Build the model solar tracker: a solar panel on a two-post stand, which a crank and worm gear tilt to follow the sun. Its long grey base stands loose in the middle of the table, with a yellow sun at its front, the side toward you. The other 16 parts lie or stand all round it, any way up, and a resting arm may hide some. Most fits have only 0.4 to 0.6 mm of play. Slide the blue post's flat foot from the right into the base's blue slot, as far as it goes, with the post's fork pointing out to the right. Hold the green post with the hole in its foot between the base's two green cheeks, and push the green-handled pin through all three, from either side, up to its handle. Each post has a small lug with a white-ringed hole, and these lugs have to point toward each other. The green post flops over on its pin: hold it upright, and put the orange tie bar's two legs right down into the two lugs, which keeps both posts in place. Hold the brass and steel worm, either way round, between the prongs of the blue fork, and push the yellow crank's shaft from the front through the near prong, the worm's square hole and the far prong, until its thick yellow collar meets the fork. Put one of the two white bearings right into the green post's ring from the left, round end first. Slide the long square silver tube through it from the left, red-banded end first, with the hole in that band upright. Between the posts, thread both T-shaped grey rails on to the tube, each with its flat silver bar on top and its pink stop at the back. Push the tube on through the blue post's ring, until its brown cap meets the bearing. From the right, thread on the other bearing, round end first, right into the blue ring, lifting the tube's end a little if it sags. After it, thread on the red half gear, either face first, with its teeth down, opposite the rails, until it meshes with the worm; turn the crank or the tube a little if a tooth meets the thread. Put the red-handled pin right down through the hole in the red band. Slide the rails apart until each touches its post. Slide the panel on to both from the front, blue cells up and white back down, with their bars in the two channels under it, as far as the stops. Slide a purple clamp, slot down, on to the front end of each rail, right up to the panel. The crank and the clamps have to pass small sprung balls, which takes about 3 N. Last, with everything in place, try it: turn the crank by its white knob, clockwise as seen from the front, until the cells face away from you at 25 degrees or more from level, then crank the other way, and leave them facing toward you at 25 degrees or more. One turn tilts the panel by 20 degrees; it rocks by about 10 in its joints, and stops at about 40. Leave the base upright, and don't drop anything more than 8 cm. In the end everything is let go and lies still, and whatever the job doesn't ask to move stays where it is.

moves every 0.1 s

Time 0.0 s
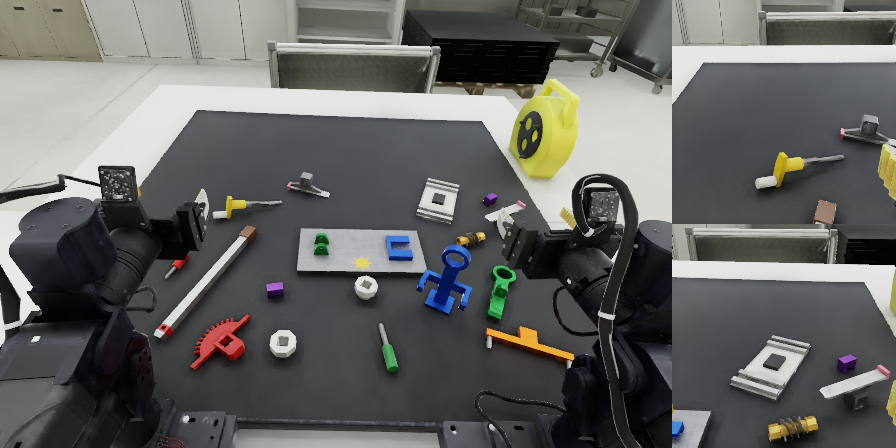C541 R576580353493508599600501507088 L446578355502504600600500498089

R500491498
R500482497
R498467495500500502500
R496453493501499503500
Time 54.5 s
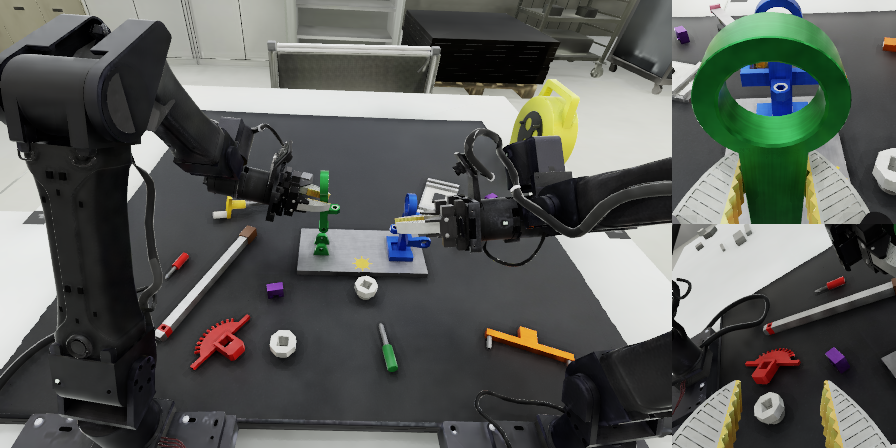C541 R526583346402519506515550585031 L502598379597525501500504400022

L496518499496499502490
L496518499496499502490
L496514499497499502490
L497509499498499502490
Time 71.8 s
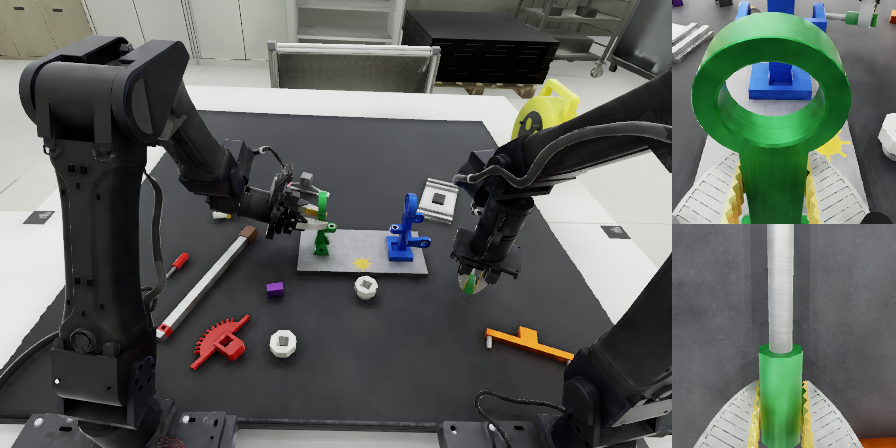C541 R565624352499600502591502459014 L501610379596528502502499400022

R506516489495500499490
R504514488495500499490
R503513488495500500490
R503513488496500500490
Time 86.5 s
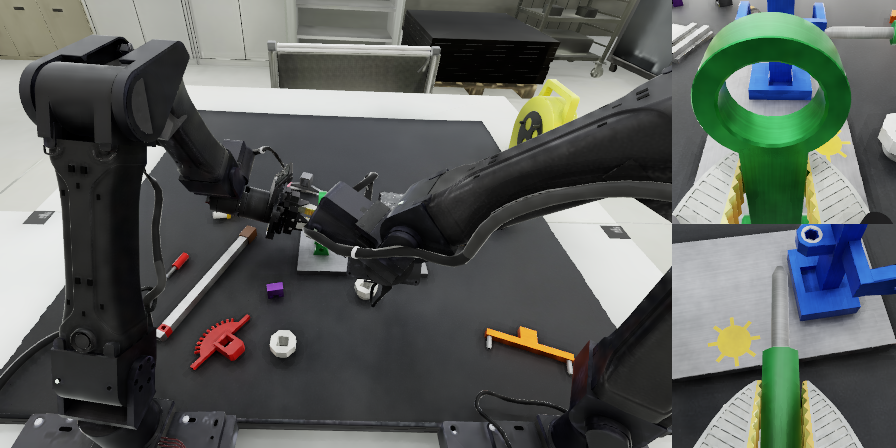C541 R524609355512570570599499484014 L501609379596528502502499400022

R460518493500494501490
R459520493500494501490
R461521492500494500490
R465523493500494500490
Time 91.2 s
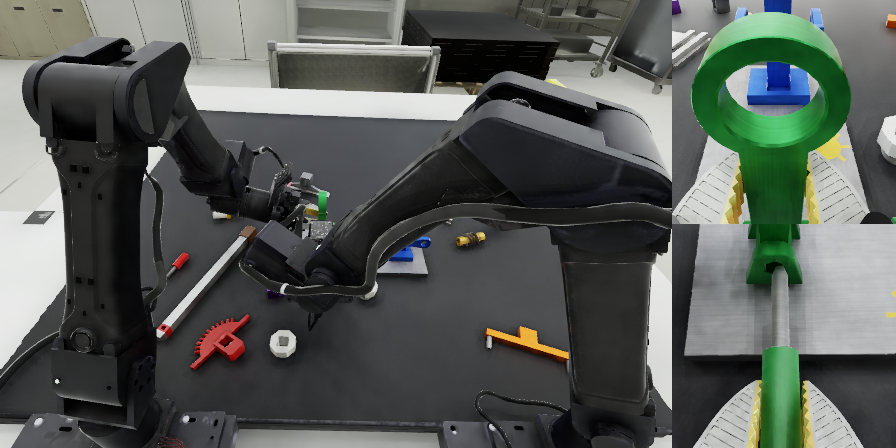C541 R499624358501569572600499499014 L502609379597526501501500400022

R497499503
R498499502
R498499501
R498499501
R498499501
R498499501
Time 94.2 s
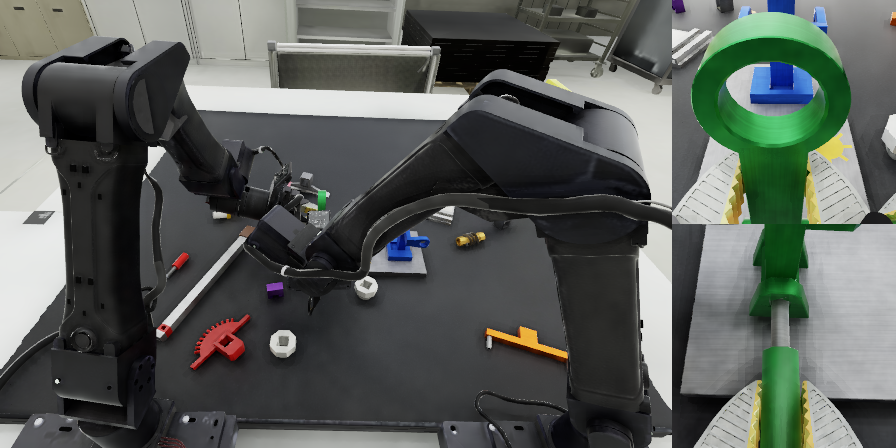C541 R499624364501570571600498501014 L501609379596527502501501400022

L501500498
L501500498
L501500498
L501500498
L501500498
L501500498
L501500498
L501500498
L501500498
L501500498
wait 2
R501499500
R501499500501502501490
R500498499
R501498499501503501490
R501497499501503501490
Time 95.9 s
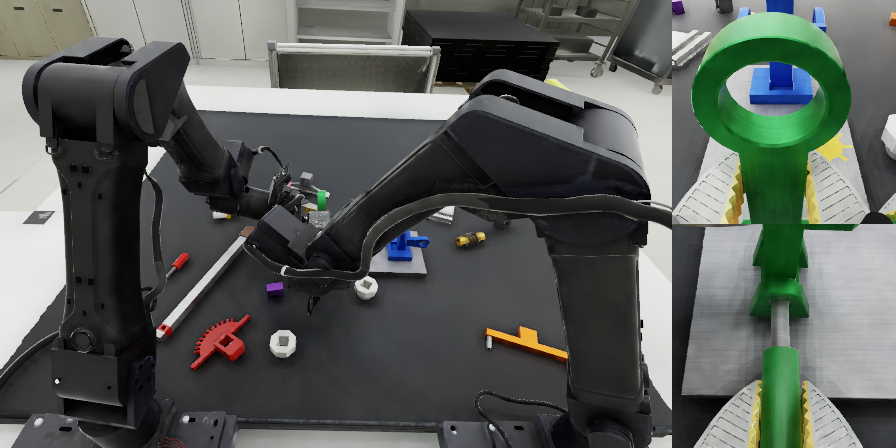C541 R499624364500570571600499500014 L501609379596526502501501400022

R501496498502503501490
R501496498502503501490
R501497499
R501497499
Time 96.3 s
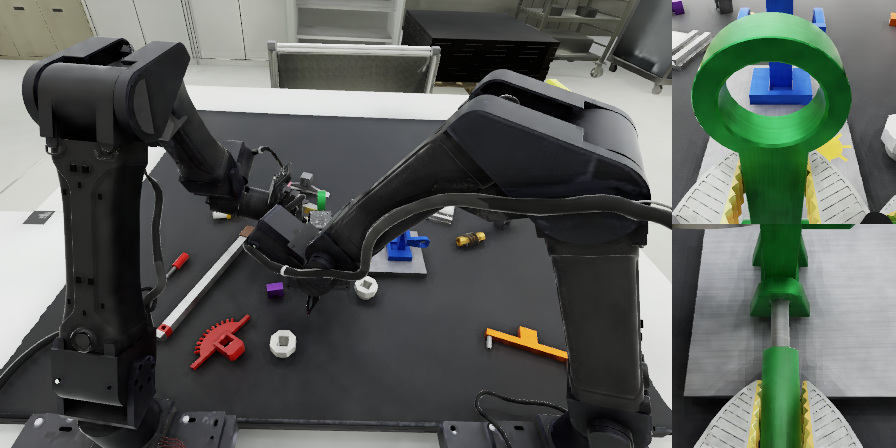C541 R498624364500570571600501499014 L501609379597526501501501400022

R501497499
R502497499
R501497499
R502497499
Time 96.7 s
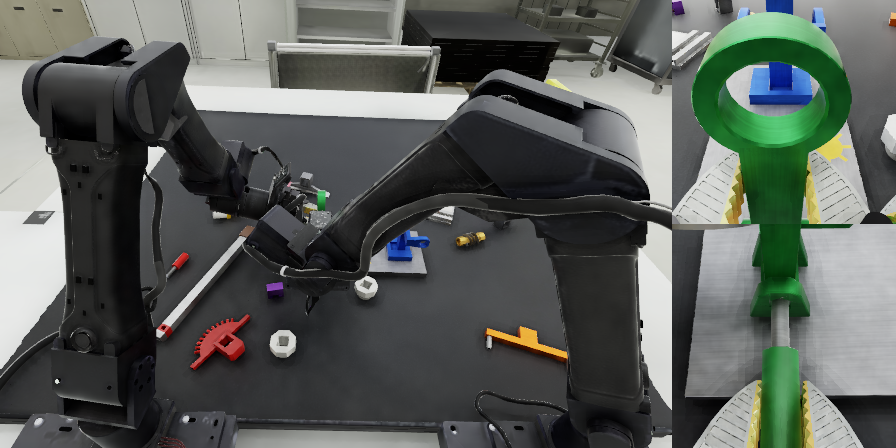C541 R498624364500570571600502498014 L501609379597526501501501400022

R502497500
R503497500
R503497500
R502497501
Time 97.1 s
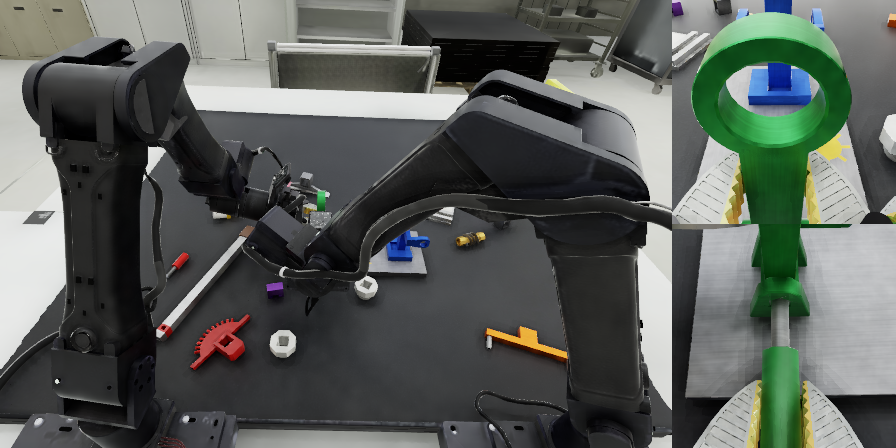C541 R498624364501570571600501498014 L501609379597526501501501400022

R502497504
R502497507
R501497509
R501497511
R501497514
R501497516
R501497518
R501497521
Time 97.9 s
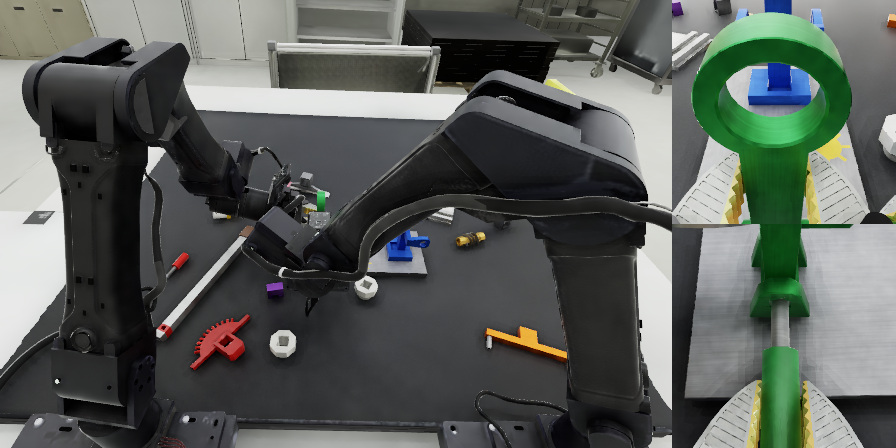C541 R498624364501570572600500498014 L501609379597526501501501400022

R500500500500500500490
hold
hold
R500500502
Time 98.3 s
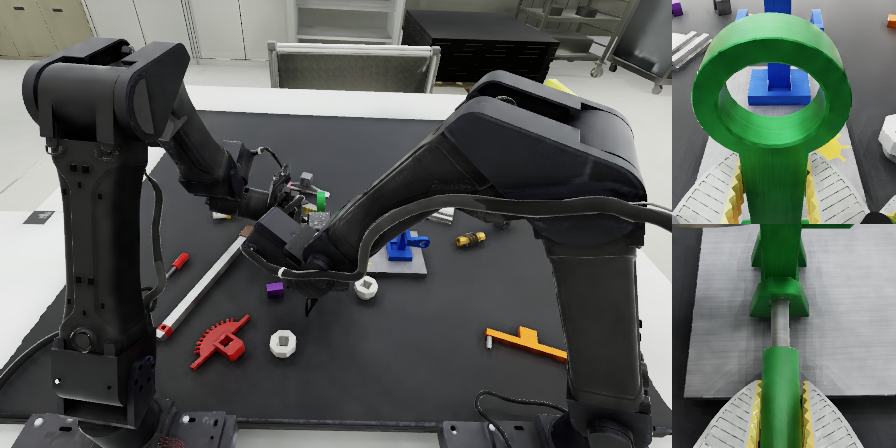C541 R498624364502570572600500498014 L501609379597526501501501400022

R500500502
R501498503
R501497505
R501496506501500501490
R501494507
R502494508501501500490
R503494510
R502494511
R501494512502501501490
R501492514503501501490
R500490516503502502490
R501488518504502502490
R502486521505503502490
R504486522506503501490
R505486523506504500490
R507487523506504500490
R508488524506504499490
R508490524505504499490
R507491523504504499490
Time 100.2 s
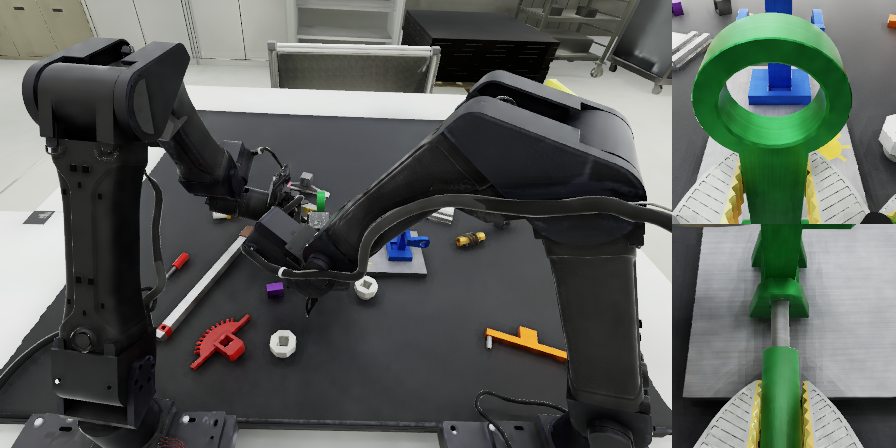C541 R498624364502570572600499499014 L501609379597526501501501400022

R505491524504503500490
R504491525504503501490
R503490525504503502490
R503489525504504502490
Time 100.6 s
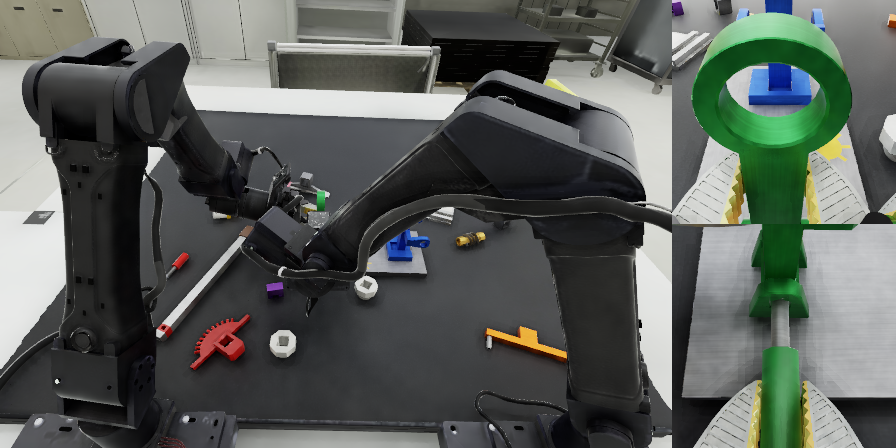C541 R499624364502570572600498499014 L501609379597526501501501400022

R504489525505504502490
R504489525505504502490
R503491523504503502490
R502493521502502502490
R501495519501502502490
R501495518501502502490
R501495519501502503490
R501495519501502502490
R501495519501502502490
R501495519501502503490
R500494519501502503490
R501495519501502502490
R501495519501502502490
R501495519501502503490
R500495517501502503490
R500495515501502502490
R500495513501502502490
R500496511501502502490
R500496510501501502490
R500496508
R500496506
R500497504
R500497502
R500497501
R500497501
R500497501
R500497501
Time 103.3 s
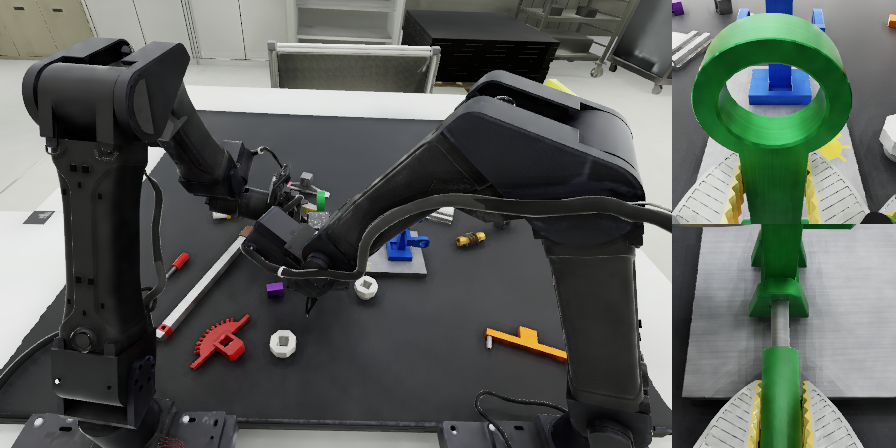C541 R498624364502570571600499499014 L501609379597526501501501400022

R500497501
R500497501
R500497501
R500497501
R500498501
R500498501
R500498504
R500498507
R500498507
R500498510
R500498513
R500498513
R500498516
R500498518
R500498519
R500498521
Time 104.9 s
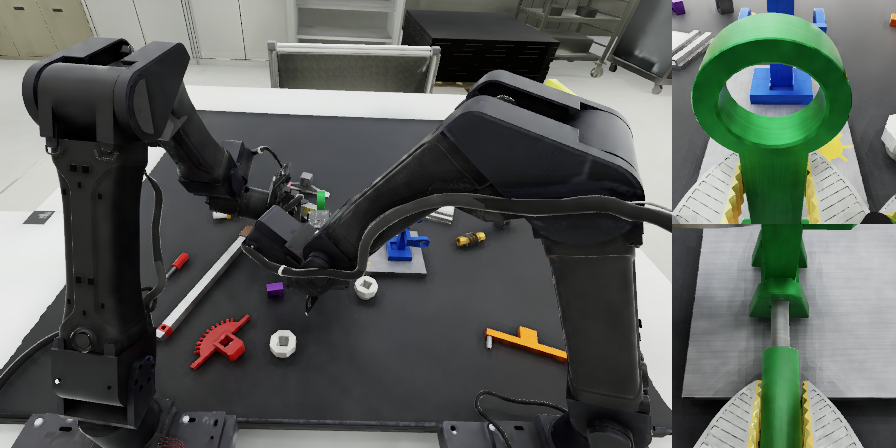C541 R498624365502570571600499499014 L501609379597526502502501400022

R500498523
R500498523
R500498522
R500498521 L500500498
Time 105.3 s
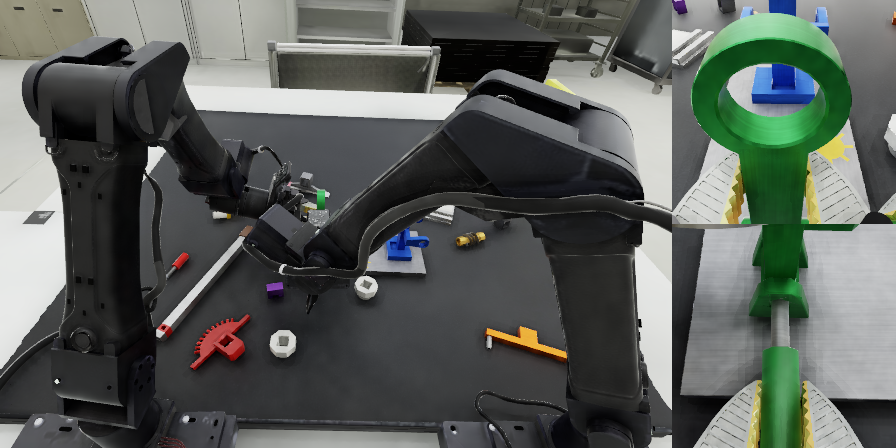C541 R498624365501570571600498500014 L501609380596526502502501400022

R500500500500500500490 L500500498
L500500498
L500500498
L500500498
R500498503501502501490 L500500498
R500497504501503501490 L500500498
R500495506501504502490 L500500498
R500493507502505502490 L500500498
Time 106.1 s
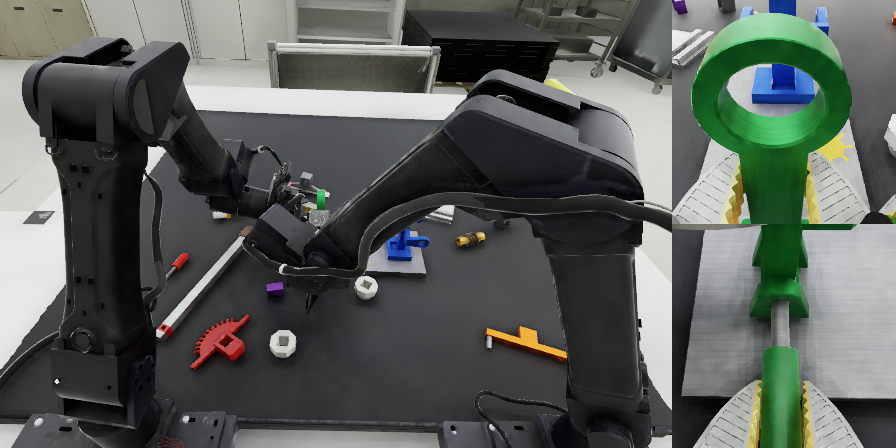C541 R498624365501570571600500499014 L501609380596526502502501400022

R501493509502505501490 L500500498
R502493511503505500490 L500500498
R502493512503505500490 L500500498
R501492513503504500490 L500500498
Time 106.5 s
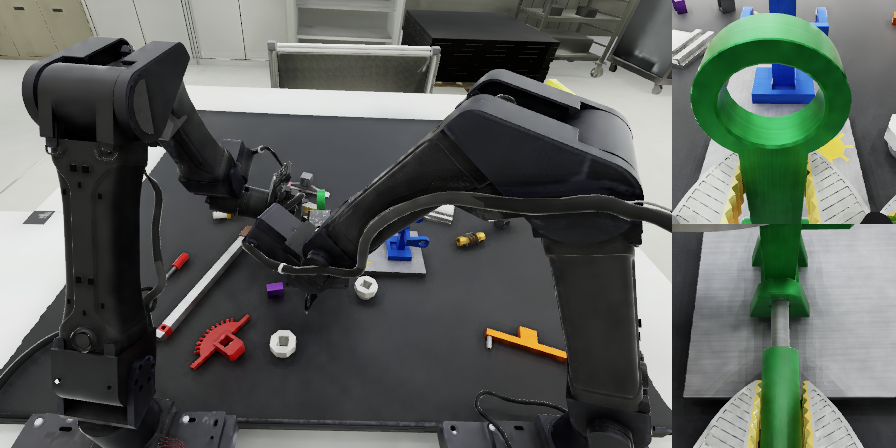C541 R498624365501570571600501498014 L501609380596526502502501400022

R501490516505505501490 L500500498
R500487518506505501490 L500500498
R501486520507506501490 L500500498
R502483522508506501490 L500500498
R504483524508507500490 L500500498
R506483525508507499490 L500500498
R507485525508507499490 L500500498
R508486526508507498490 L500500498
R508488526507507498490 L500500498
R508489526506506498490 L500500498
R506489526506506499490 L500500498
R504489526506506500490 L500500498
R504488527506506500490 L500500498
R504487527506506500490 L500500498
R504487527507506500490 L500500498
R505486527507506500490 L500500498
R504489525505505500490 L500500498
R503491523504505500490 L500500498
R502492521503504500490 L500500498
R500494519502503500490 L500500498
R500495519502503500490 L500500498
R500495519502503501490 L500500498
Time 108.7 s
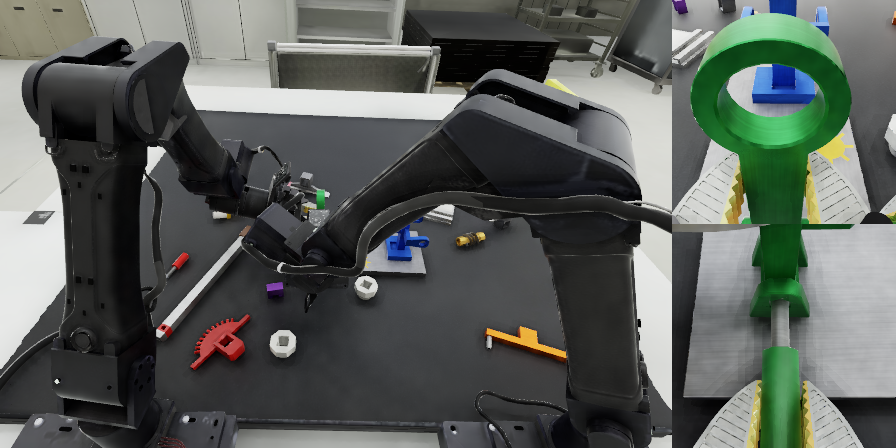C541 R498624365502571571600500498014 L501609380596526502502502400022

R500495519502503501490 L500500498
R500495519502503501490 L500500498
R500495519502503501490 L500500498
R500495519502503500490 L500500498
R500495519502503500490 L500500498
R500494519502503501490 L500500498
R500495519502503501490 L500500498
R500495517502503501490 L500500498
R500496515502502500490 L500500498
R500496513502502500490 L500500498
R500497511 L500500498
R499497509 L500500498
R499498507 L500500498
R499499505 L500500498
R499499503 L500500498
R499500501502501500490 L500500498
R499500500 L500500498
L500500498
L500500498
L500500498
L500500498
L500500498
L500500498
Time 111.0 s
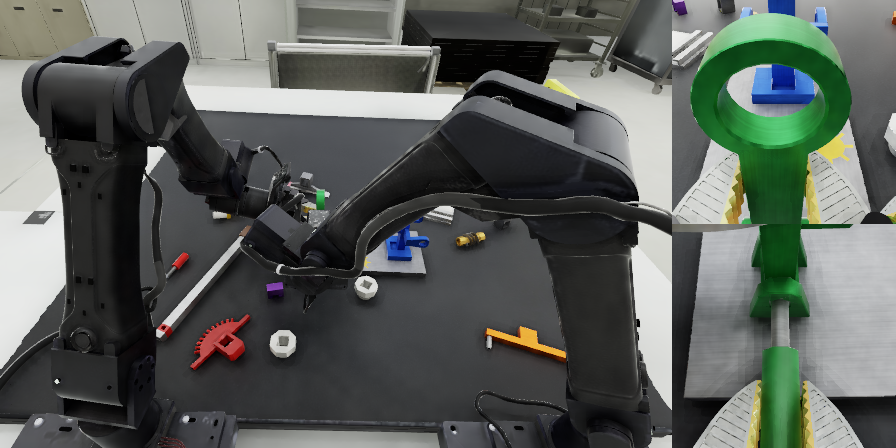C541 R498624365502570571600500497014 L501609380596526502501502400022

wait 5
R500500503
R500500506
R500500506
R500500509
R500500512
R500500512
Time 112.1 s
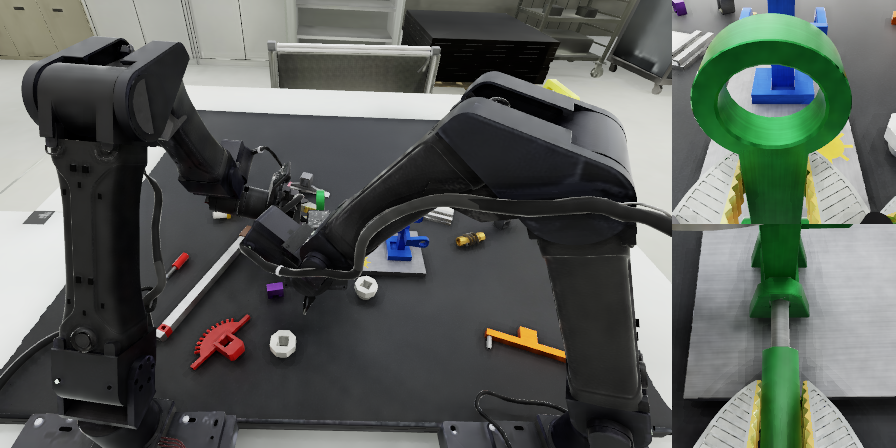C541 R498624365503569572600500497014 L501609380596526502501502400022

R500500515
R500500500
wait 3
R501498503
R502496505500501501490
R502495506500502501490
R503493508500502502490
R504492510500503502490
R505492512501503501490
R504491513501503502490
R503491514501503502490
R503489517502504502490
R503486520504504503490
R504484522505505503490
R505482524505506502490
R507482525506506502490
R508482527506506501490
R509483527506506500490
R511484527506506500490
R510486527505506500490
R510487527504506500490
R508487528504506501490
R506487529504505502490
R506486529504505502490
R506485529504505502490
R506485529505506502490
R507485530505506502490
R506487527503505502490
R505489525502504502490
R503490523501503502490
R502492521500503502490
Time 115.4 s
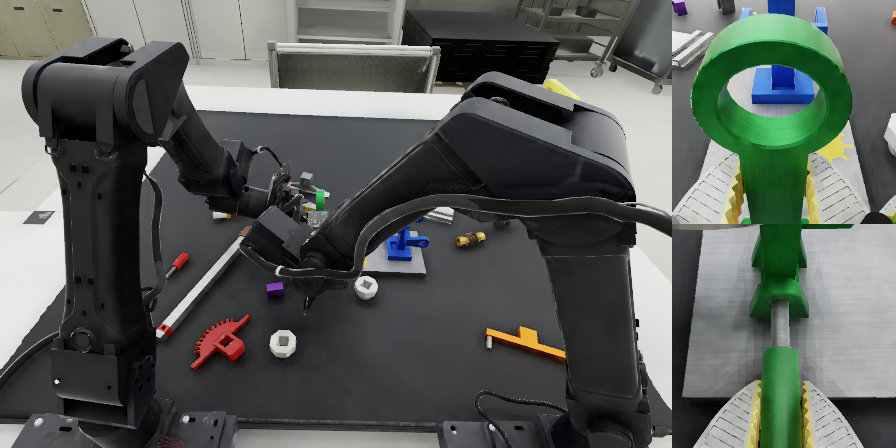C541 R498624365503569572600499497014 L501609380596526502501502400022

R501494519499502502490
R501494519499502503490
R501494519499502503490
R501494519499502503490
R501494519499502503490
R501494519499502503490
R501494520499502503490
R501494519499502503490
R501494519499502503490
R502494519499502503490
R501497510500501501514 L501500499
R500500502500500500514 L501501500
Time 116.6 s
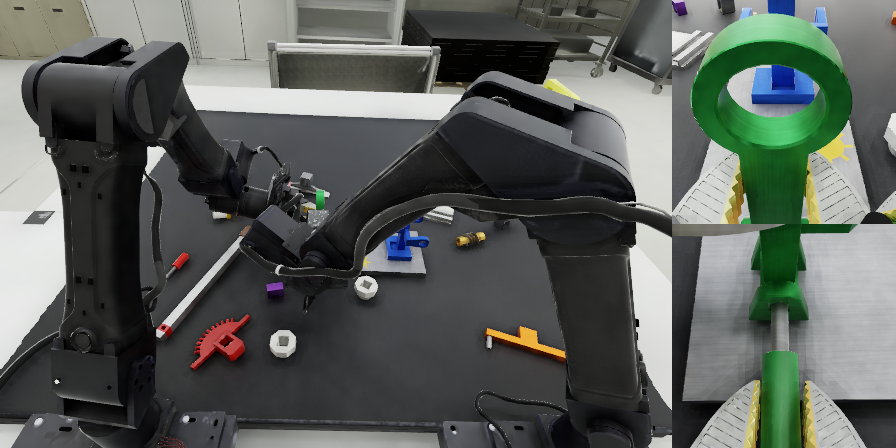C541 R499623367504567574600499495021 L501609380596526502501502400022

R500500502500500500512
R496509491494496500500
R493513489492495501500
R491513480490494502500
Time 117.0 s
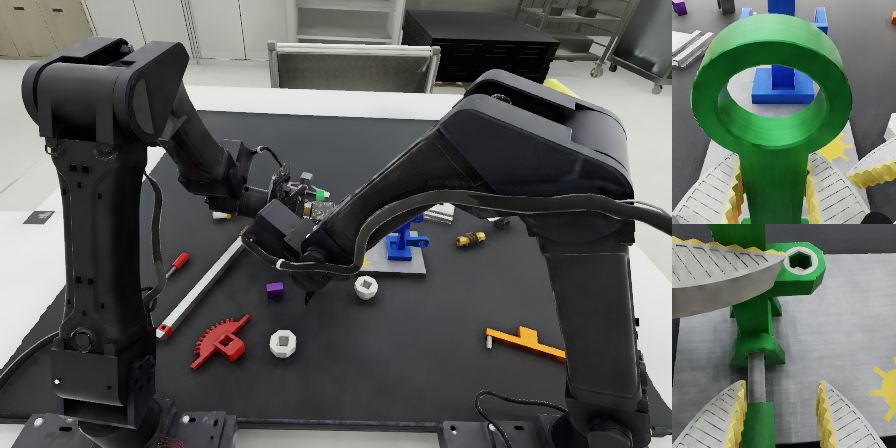C541 R501621370509562578600498491028 L501609380597526502501502400022

R490512474490494502500
R490512473490493503500
R490511471489493502500
R493511471489493502500
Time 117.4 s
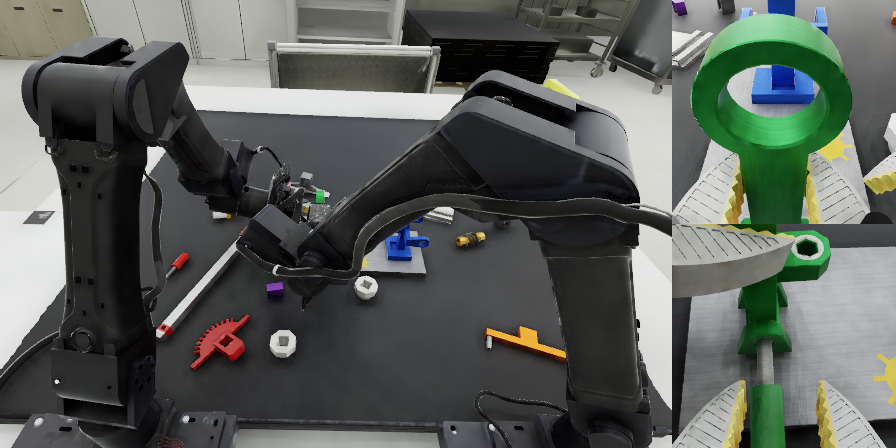C541 R500620367508562578600499491028 L501609380597526502501502400022

R494512471489493502500
R495512471489493501500
R496514471488494500500
R497514471488494500500
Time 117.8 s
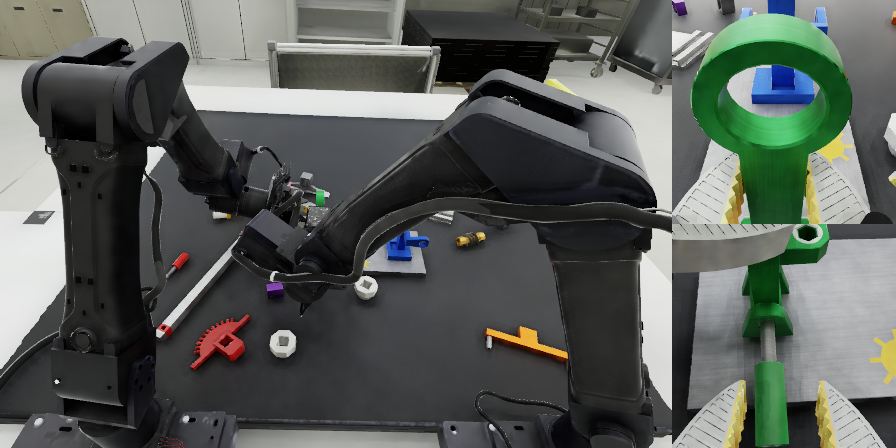C541 R499619364508562578600499491028 L501609380597526502501502400022

R496514474489494501500
R496513477489494502500
R498514478489494501500
R498515479488493500500
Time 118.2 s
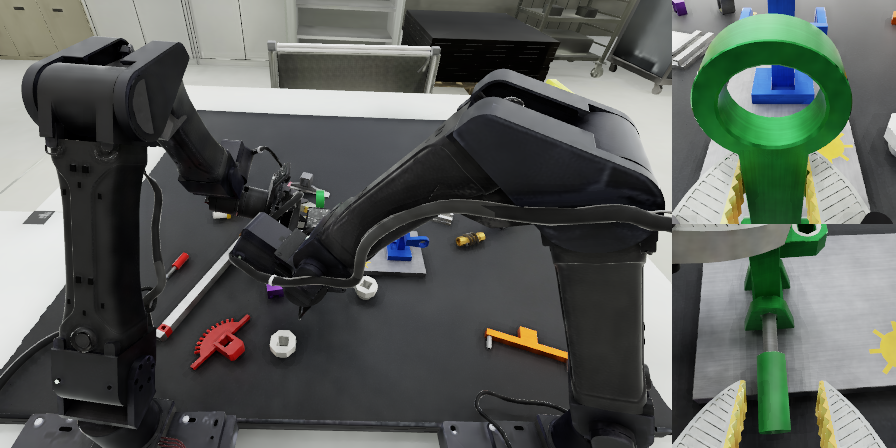C541 R499618363507562578600500491028 L501609380597526502501502400022

R498516480488493500500
R497516480488493500500
R497516480488493500500
R495515482489493500500
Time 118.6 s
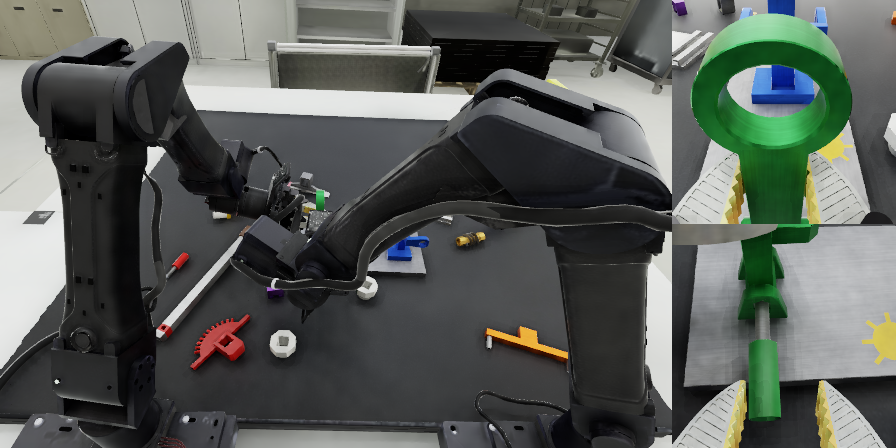C541 R500619361507563577600499492028 L501609380597526502501502400022

R494513485490494501500
R494511489491496502500
R495508493493497502500
R496505495495498501500
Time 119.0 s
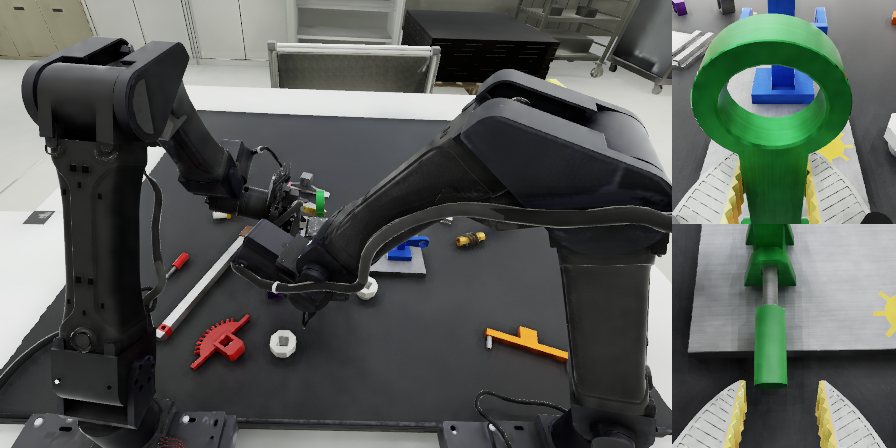C541 R499622358504568573600499495028 L501609380597526502501502400022

R497503497497498501500
R498501499
hold
hold
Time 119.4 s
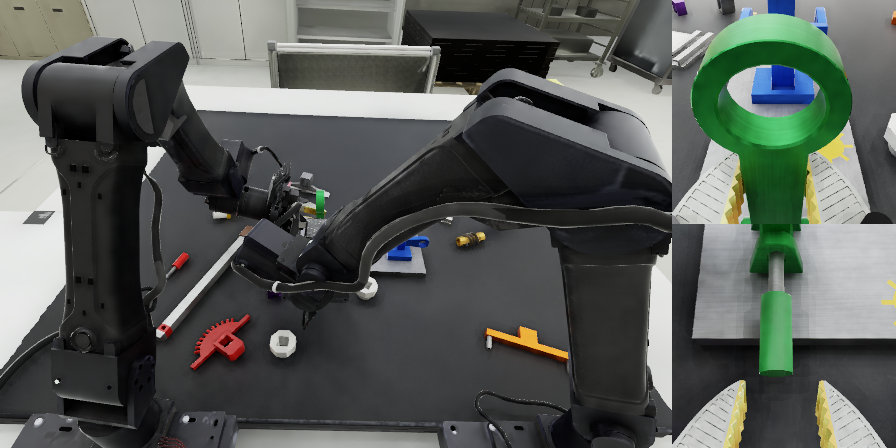C541 R498623357503570571600500497028 L501609380597526502501502400022

hold
hold
hold
R500499501501501500472 L500501500
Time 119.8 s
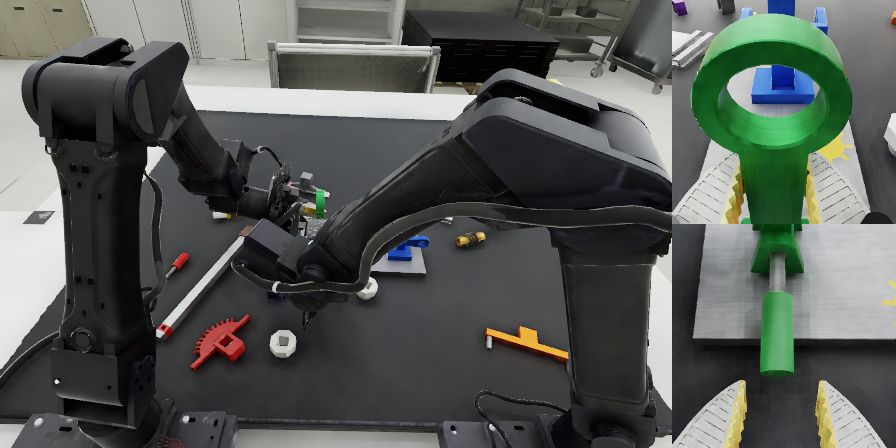C541 R498623357502570571600500497028 L501609380597526502501502400022

R500499501501501500472 L500501501
R500499501501501500492
L500501502
L500501502
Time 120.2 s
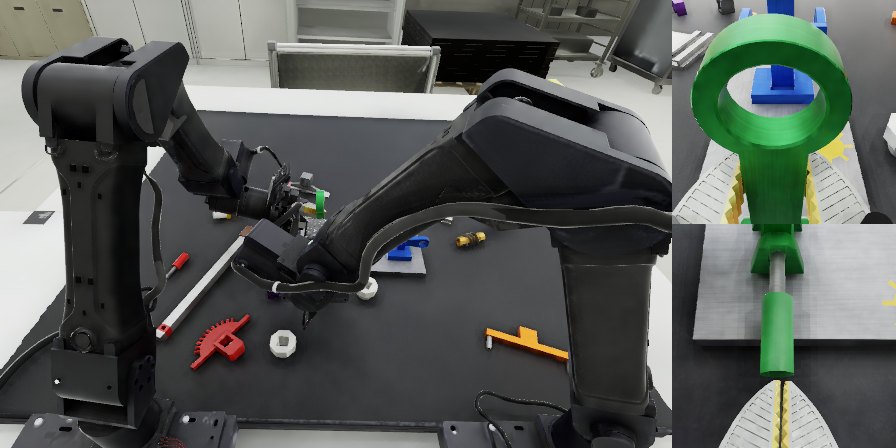C541 R498623357502570571600500497000 L501609380597526502501502400022

L500501503
L500501503
L500501503
L500501502
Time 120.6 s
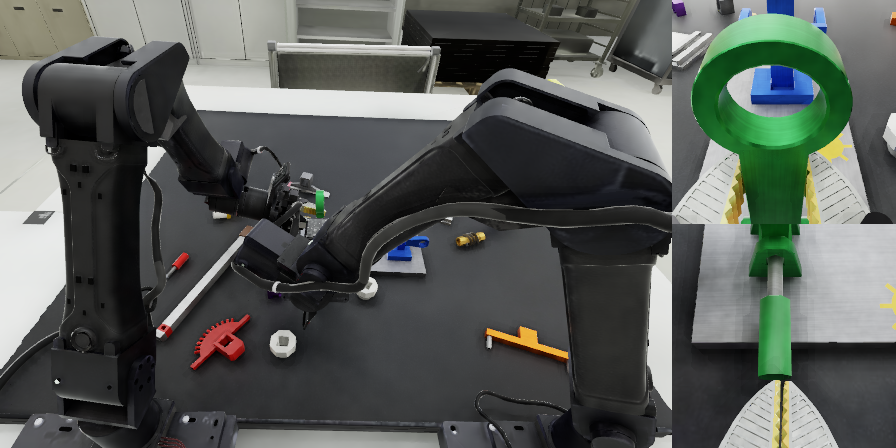C541 R498622358503569572600499497000 L501609380597526502501502400022

L500501503
L500501502
L500501503
L500501505
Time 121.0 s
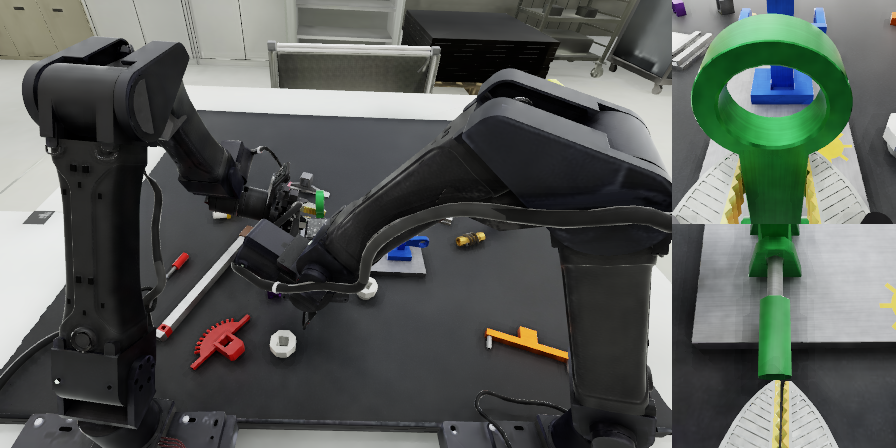C541 R498622358503569572600500496000 L501609380597526502501502400022

L500501507
L500501507
L501501507
L501501507
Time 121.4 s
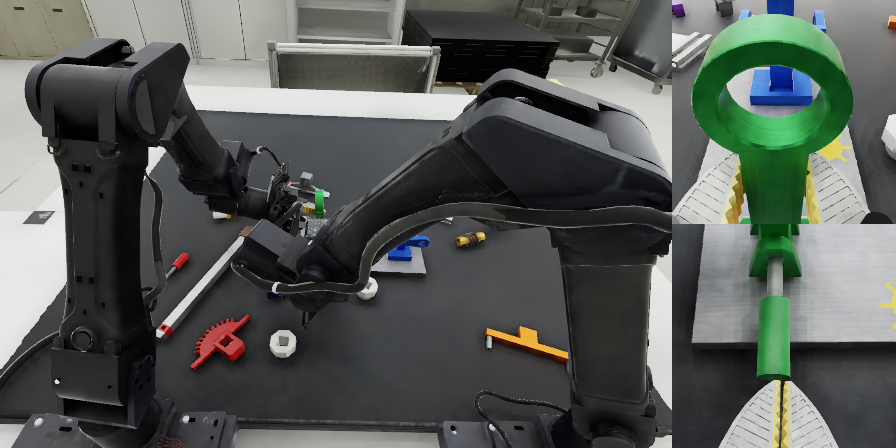C541 R498622357503569572600500496000 L501609380597525501501501400022

L501501507
L501501507
L501501507
L501501506
L500501506502499502500
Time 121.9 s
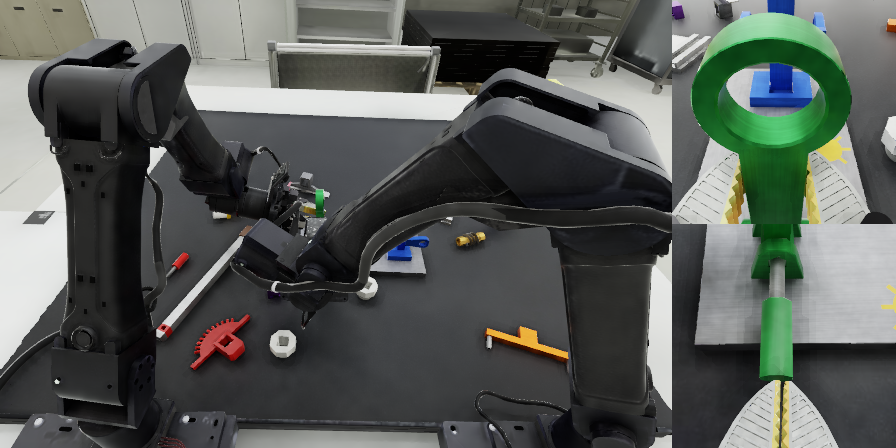C541 R498622358503569572600500496000 L501609380597524500500500400022

L500501506502499503500
L500500505503499503500
L500500505503499502500
L500501504503499502500
